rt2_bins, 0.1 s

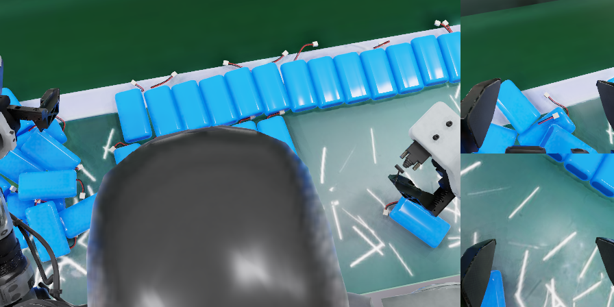R 214 -261 44, 56 23 -79, 55 -82 15, 82. L 356 208 90, 77 -23 -60, -27 -96 3, 82. Camera 10 10 751, 32 -5 -94, -16 -99 0

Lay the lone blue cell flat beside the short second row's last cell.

0 119 128 128 128 131 136 0 128 128 128 128 128 128 0
